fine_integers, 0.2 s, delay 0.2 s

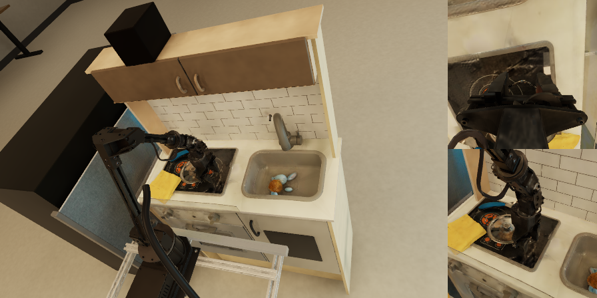R 275 -9 111, 0 1 -100, -99 15 0, 37. Camera -192 -502 840, 55 46 -70, 30 -89 -35
27545,-926,11116,-20422,23787,39,3747

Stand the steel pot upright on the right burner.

27579,-934,11526,-20255,23912,-64,0
